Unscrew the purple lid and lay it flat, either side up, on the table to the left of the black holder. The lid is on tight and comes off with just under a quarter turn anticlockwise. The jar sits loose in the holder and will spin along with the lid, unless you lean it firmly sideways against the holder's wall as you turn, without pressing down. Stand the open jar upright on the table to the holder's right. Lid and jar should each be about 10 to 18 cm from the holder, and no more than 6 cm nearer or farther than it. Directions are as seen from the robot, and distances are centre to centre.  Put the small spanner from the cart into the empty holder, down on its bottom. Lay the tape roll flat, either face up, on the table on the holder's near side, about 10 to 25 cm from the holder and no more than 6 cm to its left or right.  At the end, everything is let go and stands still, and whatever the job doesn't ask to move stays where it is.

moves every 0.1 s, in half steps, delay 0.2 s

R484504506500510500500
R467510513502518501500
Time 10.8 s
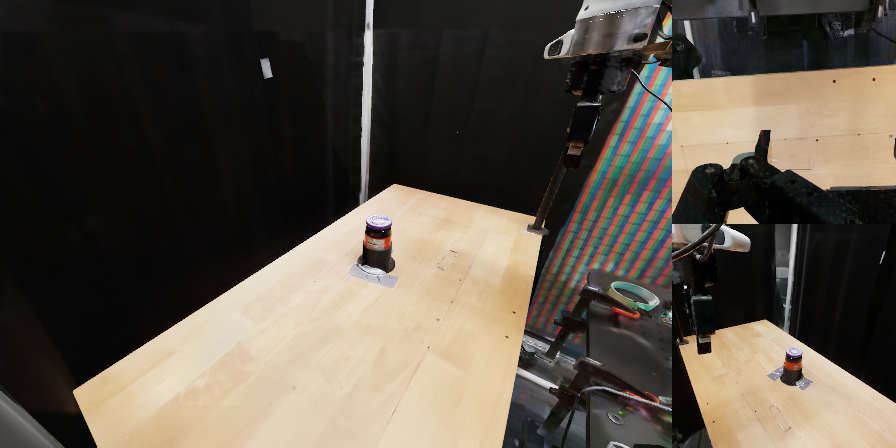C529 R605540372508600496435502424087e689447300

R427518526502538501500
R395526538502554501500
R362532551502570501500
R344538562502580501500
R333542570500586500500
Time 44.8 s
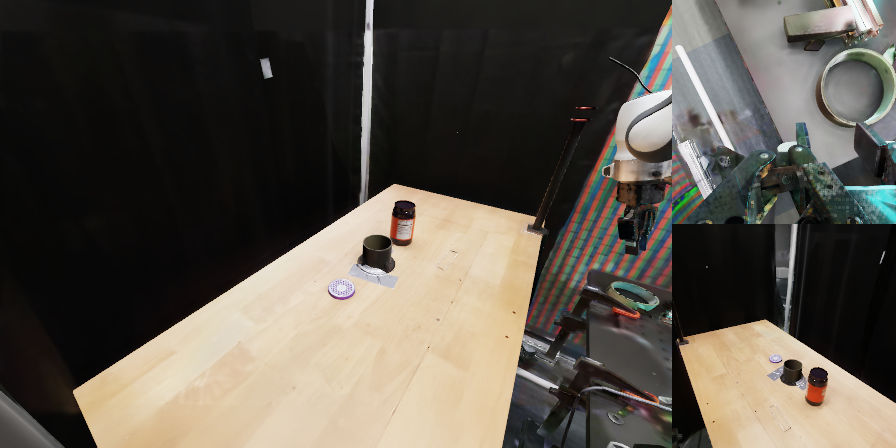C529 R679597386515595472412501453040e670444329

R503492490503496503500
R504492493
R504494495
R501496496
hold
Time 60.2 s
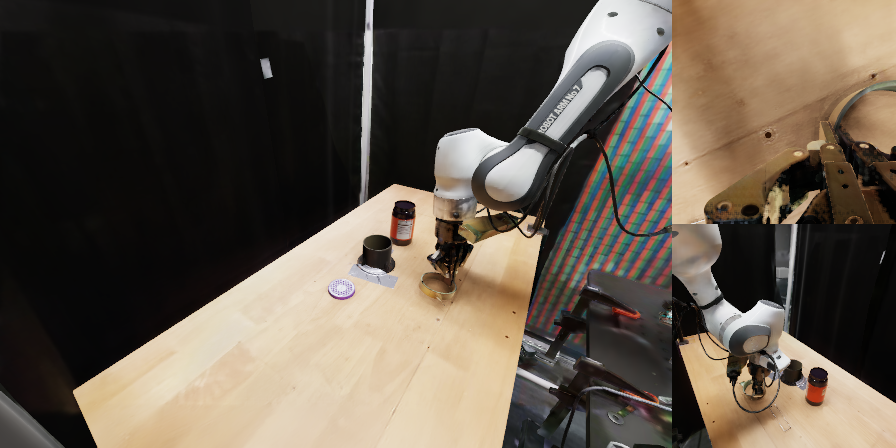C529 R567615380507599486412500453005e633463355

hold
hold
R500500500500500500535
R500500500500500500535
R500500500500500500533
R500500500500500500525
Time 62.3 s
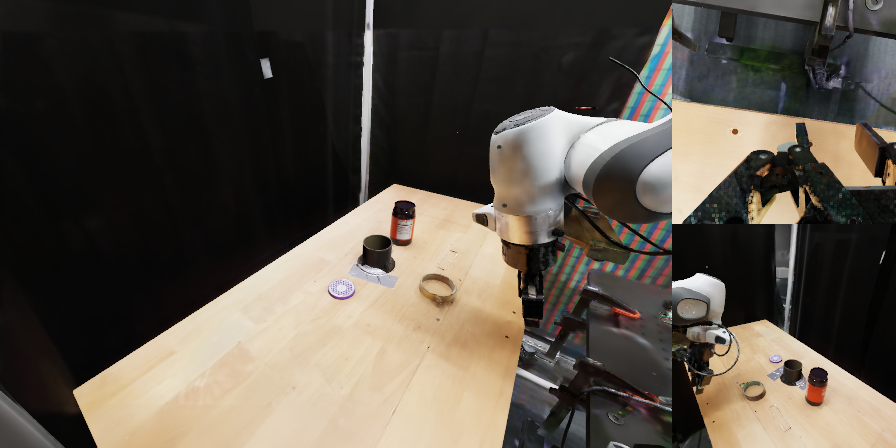C529 R590599332530595490461502408040e646447325

R552490388496468499500
R533490422498482501500
R520490446498490501500
R505492470497496503500
R495492482
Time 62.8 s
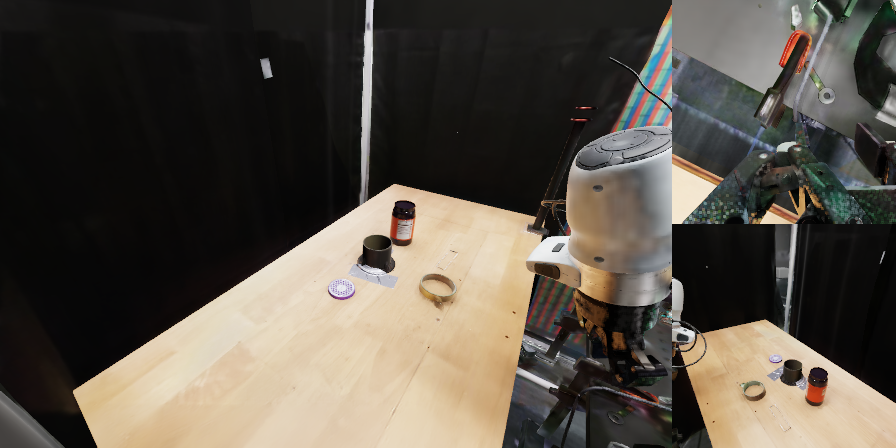C529 R601599312535594495482502402040e652445313

R491494487
R489494488
R489494488
R489494488
R488494490
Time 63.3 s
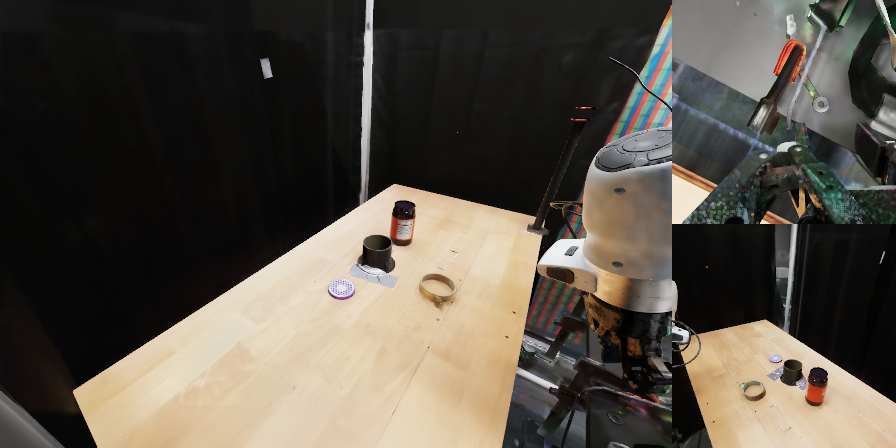C529 R602598311534594495482501402040e654444311

R490496491
R492498493
R493498496
R494498498
R496500499
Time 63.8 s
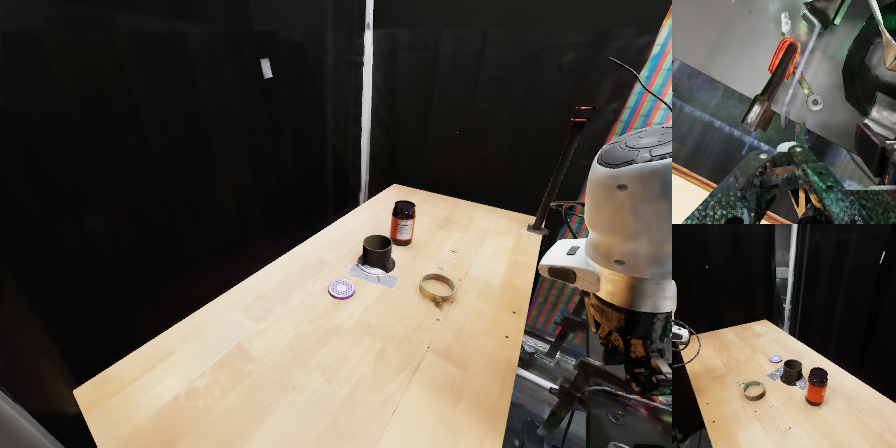C529 R601598309533594495483500401040e654444310

hold
hold
hold
R510518495500492487485
R520534487499484477485
R529550488499480468489
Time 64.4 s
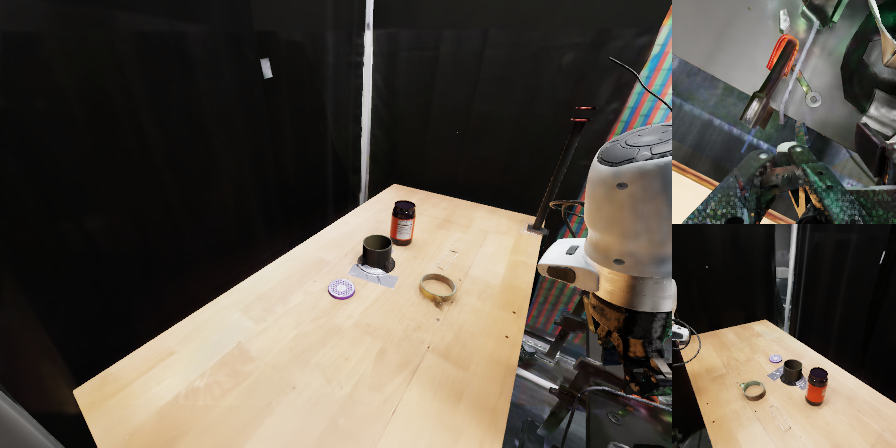C529 R601598309534594495484500401037e652445312

R531562486496480463500
R531568488495480461500
R529572492495480461500
R530574496495482461500
R528572496496482463500
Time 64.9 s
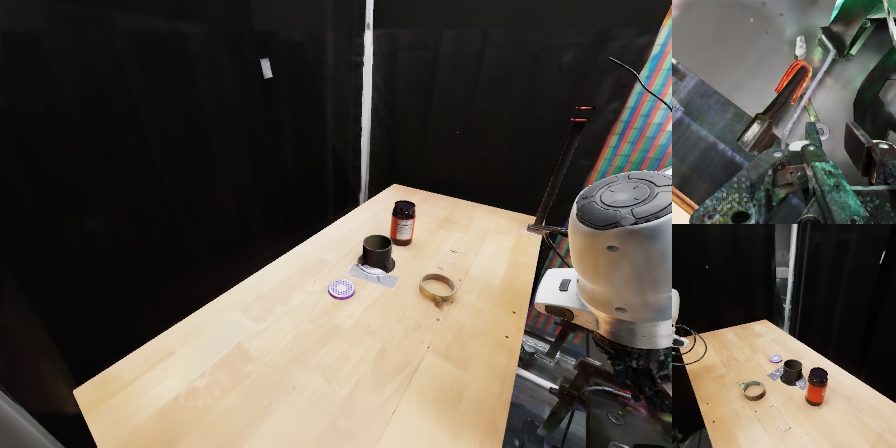C529 R608605309552586502501502400026e639449322

R522558496498486470500
R518552497501492482500
R515544500505496491500
R515538505506498495500
R515534506507498498500
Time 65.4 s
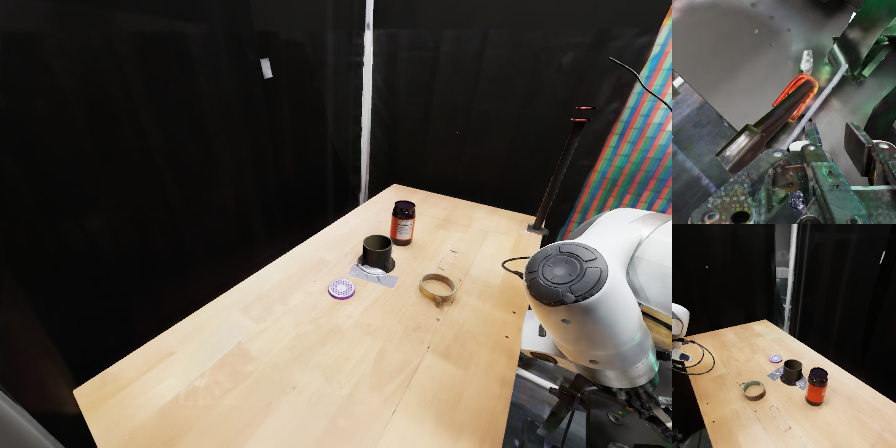C529 R612613308565576503508497400026e624459334

R512532508506498500500
R508532507506498502500
R505530504
R503530503
R501532502
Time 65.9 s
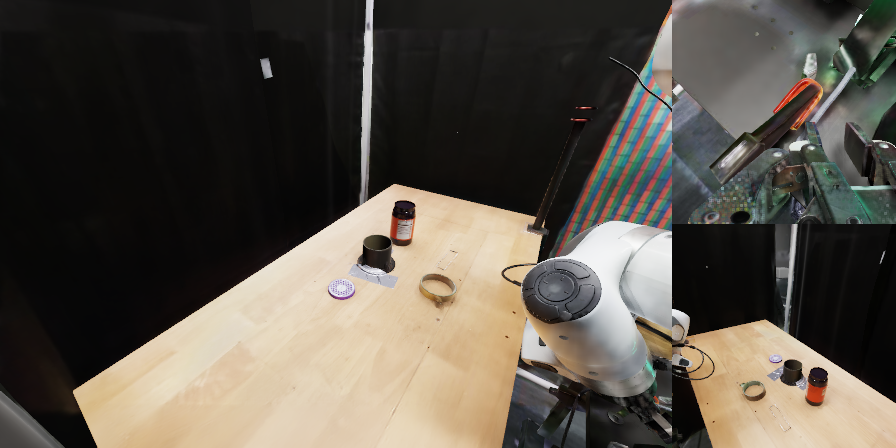C529 R615616308566575504509498400026e621462335

R499534502
R499530502
R499526502
R499524502
R498522501
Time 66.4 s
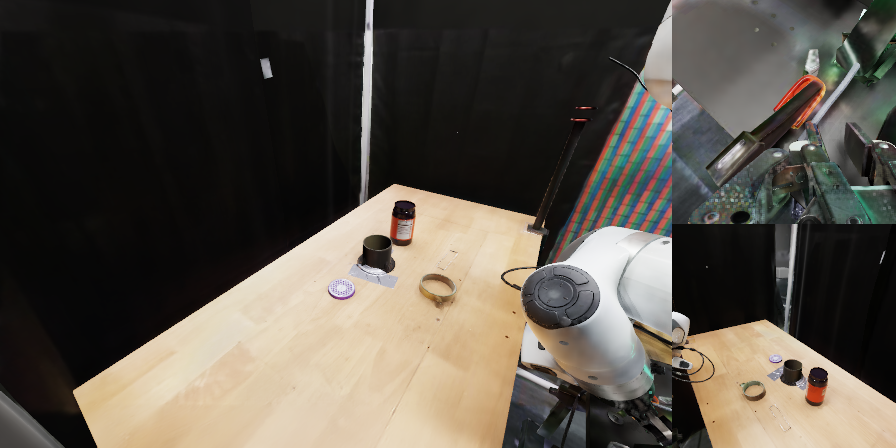C529 R615617308566575504509498400026e619463336

R498520501
R500518500
R500512500
R500506500
hold
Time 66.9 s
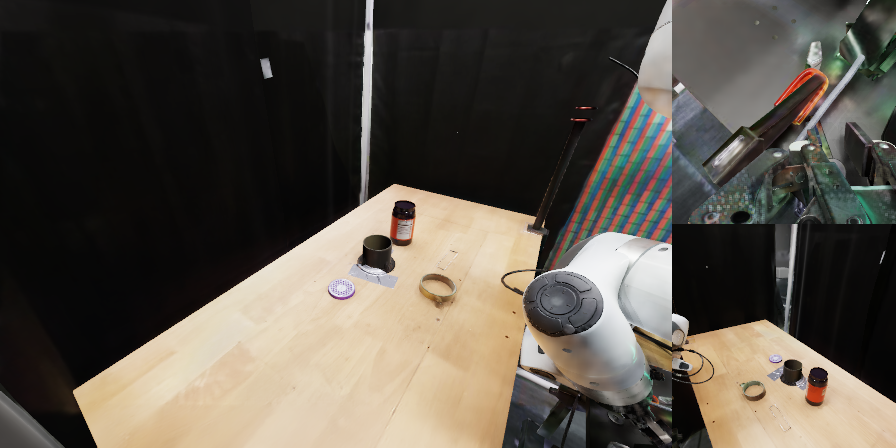C529 R615620309565576506509500400026e618464336

hold
hold
R499500502500500500474
R499500502500500500474
R500502500498500499477
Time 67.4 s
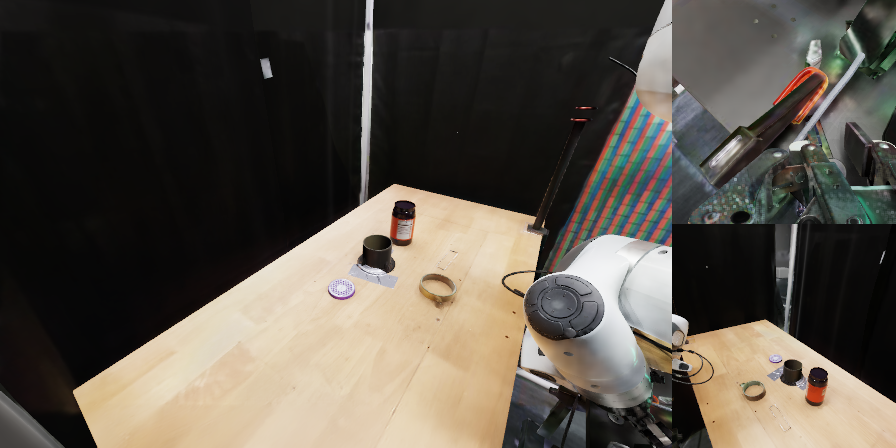C529 R615620309565576506509500400023e617464336

R502502499498500499486
R503502497498500499491
R503502497498500499491
R503502497498500499491
R503502497
R503502497
R503502497
R503502497
R490494493
R476486489
R461450484
R453414484
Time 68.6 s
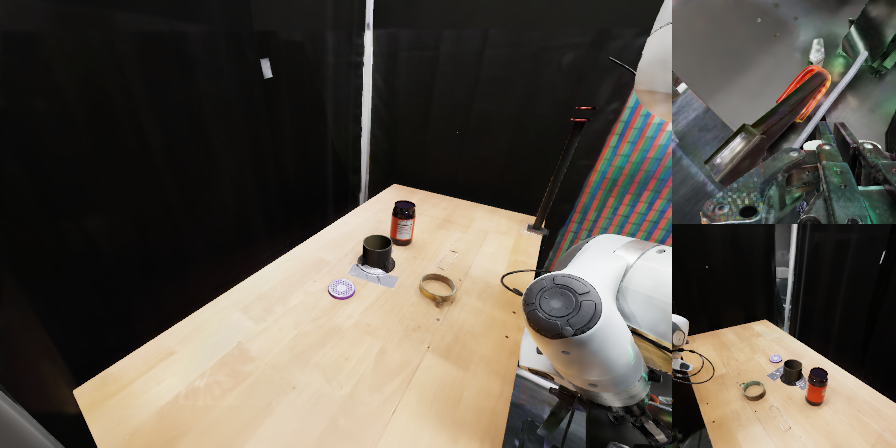C529 R614620309565576507509501400009e618464335

R444380479
R436358485
R456384493
R479418500
R504452501
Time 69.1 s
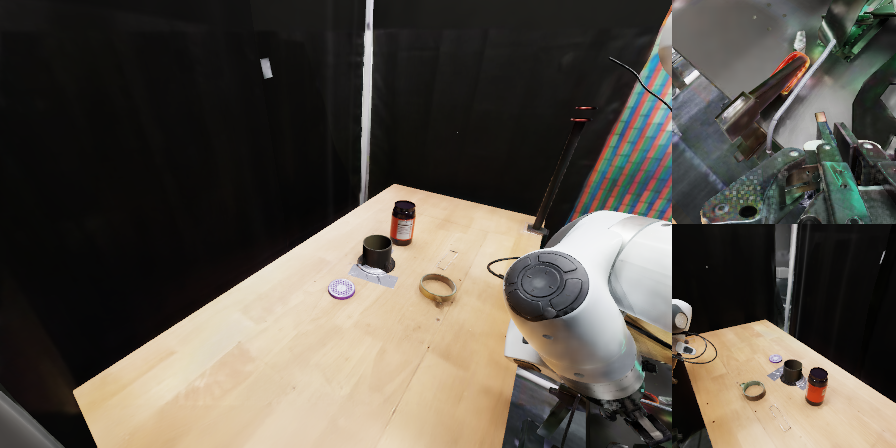C529 R601606306564576507509501400009e621460333

R517470499495500494491
R520476497493500494491
R520476497493500494491
R515480498
R510484501
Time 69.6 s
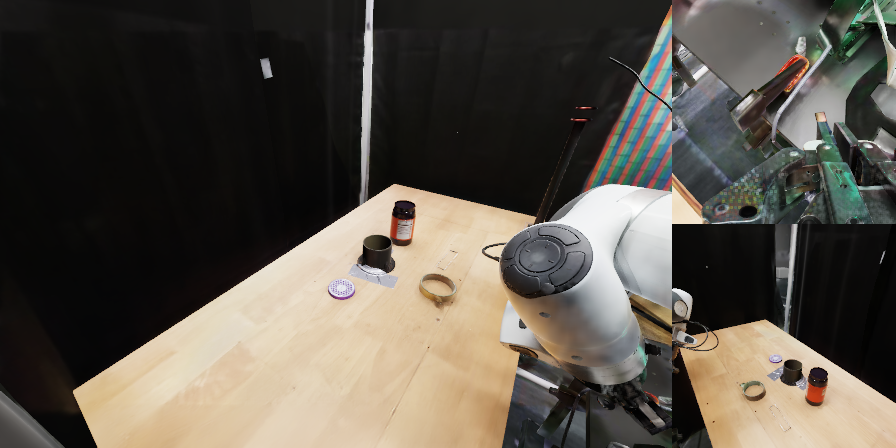C529 R601602306565576506509500400009e625457330

R508490502
R506494502
R504498501
hold
hold
